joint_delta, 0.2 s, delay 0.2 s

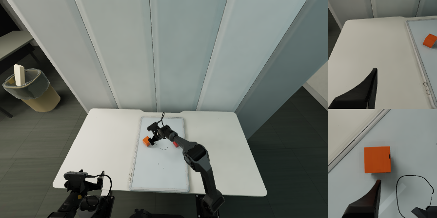R joints 37 125 -91 2 38 -7, 409 1 99, 29 27 -92, 65 -76 -1, 99. L joints -1 3 -30 0 62 3, 113 304 289, 84 1 -55, -4 -100 -8, 100. Camera -74 -52 1000, 65 0 -76, -1 -100 0

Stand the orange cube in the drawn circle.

R545553404484542526501
